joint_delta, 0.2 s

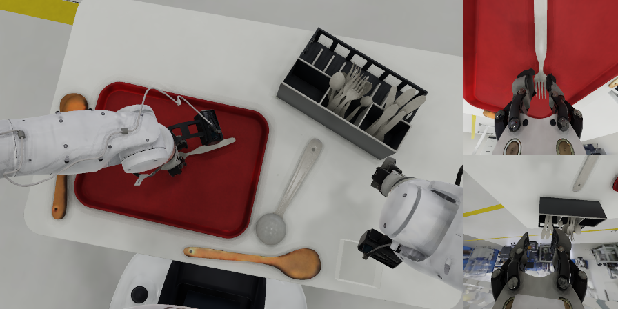R joints 55 -66 -81 -127 -88 -28 16, 375 -279 231, 36 -13 -92, 27 96 -3, 44. L joints 20 -55 17 -89 22 4 -48, 355 139 41, 8 -14 -99, -85 -53 1, 21. Camera 227 -11 998, 16 4 -99, 22 -98 0

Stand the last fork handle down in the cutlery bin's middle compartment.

R500500500500500500500501 L477521491462491507479479
